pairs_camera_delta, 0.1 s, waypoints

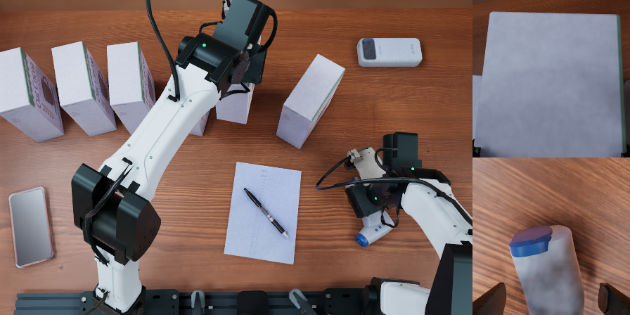R 287 86 905, -6 17 98, 91 -39 12, 65. L 4 -192 786, 10 -27 96, 98 18 -5, 61. Camera 911, -1 -31 -95

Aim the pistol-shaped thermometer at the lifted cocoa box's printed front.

R: position x=-2 y=+3 z=-28 rotation rx=-0.8 ry=-1.3 rz=-0.1 grip=+1 | L: position x=+15 y=-15 z=+7 rotation rx=-0.1 ry=+2.1 rz=+2.4 grip=-41
